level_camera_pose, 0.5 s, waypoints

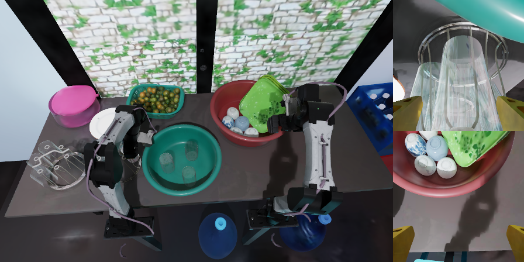R 330 686 494, -1 89 45, 100 -2 7, 94. L -341 855 499, -36 93 -11, 27 -1 -96, 75. Camera 995, -2 82 57, 100 3 0
R582671374499589545600498507094 L415714375464593489527499404075

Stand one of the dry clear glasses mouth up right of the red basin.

L414717374467594490528500404076
